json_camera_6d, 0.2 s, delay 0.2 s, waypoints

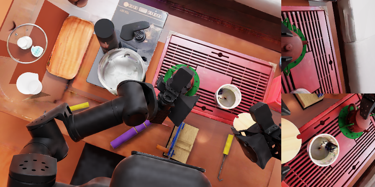R 349 97 1091, -27 -28 92, 84 -53 8, 85. L 145 -46 1133, 40 -45 80, 81 57 -9, 37. Camera 1252, 0 -16 -99
{"right": {"position": [0.349, 0.097, 1.091], "rotation": [-0.470, -0.798, -0.378, 0.842, -0.534, 0.082], "gripper": 0.085}, "left": {"position": [0.145, -0.046, 1.133], "rotation": [0.419, -0.686, -0.595, 0.815, 0.573, -0.088], "gripper": 0.037}}

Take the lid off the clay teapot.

{"right": {"position": [0.349, 0.097, 1.091], "rotation": [-0.465, -0.801, -0.376, 0.843, -0.530, 0.087], "gripper": 0.072}, "left": {"position": [0.154, -0.056, 1.141], "rotation": [0.416, -0.685, -0.597, 0.813, 0.574, -0.092], "gripper": 0.037}}
